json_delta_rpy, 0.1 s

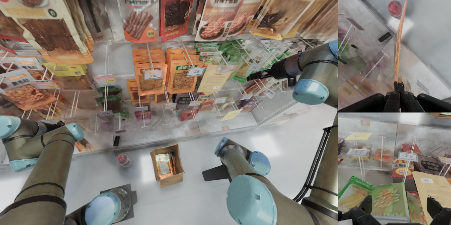R 374 -420 854, 50 0 -87, -3 100 -2, 87. L 411 600 560, 29 -2 -96, -61 76 -20, 1. Camera 24 160 1314, 45 -20 -87, -25 -96 9

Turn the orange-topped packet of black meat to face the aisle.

{"left": {"position": {"x": -2.4, "y": -3.1, "z": 0.8}, "rotation": {"roll": 1.0, "pitch": 1.7, "yaw": -3.7}, "grip": 0.00}}
